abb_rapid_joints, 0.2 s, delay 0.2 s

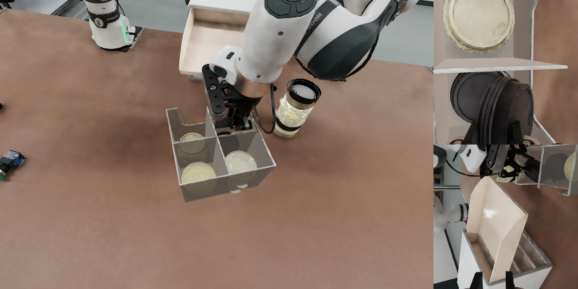R joints -31 25 38 -83 40 78 -23, 541 -308 420, -45 74 -50, 25 -43 -87, 24. L joints -28 44 -15 -74 -2 109 31, 524 53 133, -25 -8 -96, -90 -34 26, 34. Camera 932 5 567, -59 2 -81, -9 99 9
T_ROB_R: MoveAbsJ [-30.7,25.0,38.4,-83.2,39.6,77.7,-22.8], vmax, fine, tool0;
T_ROB_R: g_MoveTo 24.3;
T_ROB_L: MoveAbsJ [-28.4,44.2,-15.3,-74.0,-1.6,109.0,31.3], vmax, fine, tool0;
T_ROB_L: g_MoveTo 34.3;

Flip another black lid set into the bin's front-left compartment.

T_ROB_R: g_MoveTo 24.4;
T_ROB_L: MoveAbsJ [-28.9,44.9,-15.0,-74.0,-0.5,110.8,31.2], vmax, fine, tool0;
T_ROB_L: g_MoveTo 49.3;
